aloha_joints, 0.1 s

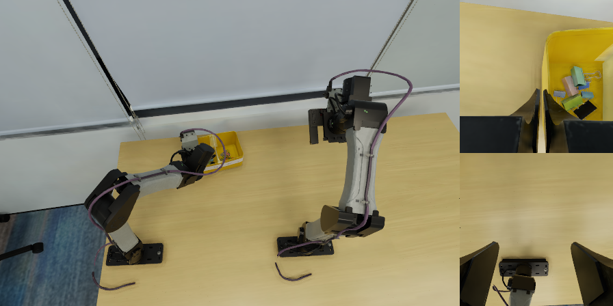R joints -11 84 110 -88 -5 -10, 268 -354 325, 48 -1 -88, 0 -100 1, 87. L joints -45 100 56 -3 -47 -38, 363 106 90, 84 20 -51, 22 -98 -2, 4. Camera -153 -41 998, 50 -1 -87, -4 -100 -1
[-0.778, 1.753, 0.972, -0.055, -0.819, -0.659, 0.04, -0.192, 1.474, 1.928, -1.538, -0.083, -0.175, 1.00]

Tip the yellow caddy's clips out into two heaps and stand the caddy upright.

[-0.768, 1.690, 1.027, -0.158, -0.792, -0.640, 0.00, -0.192, 1.474, 1.928, -1.538, -0.083, -0.175, 1.00]
